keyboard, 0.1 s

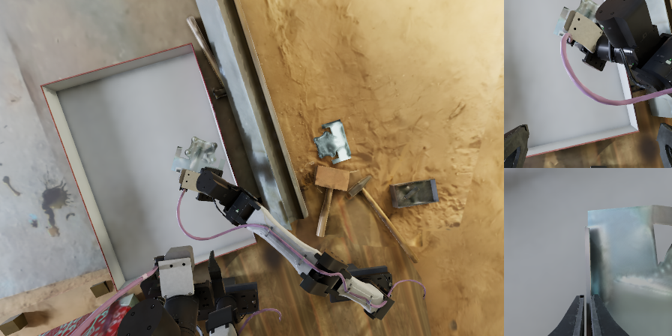R -126 791 -71, -66 72 21, 29 -1 96, 4. L -92 491 -215, -2 90 44, 99 -3 11, 90. Camera 904, 8 100 -5, 100 -8 0

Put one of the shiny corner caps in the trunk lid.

R> a1 f10 s1 x4
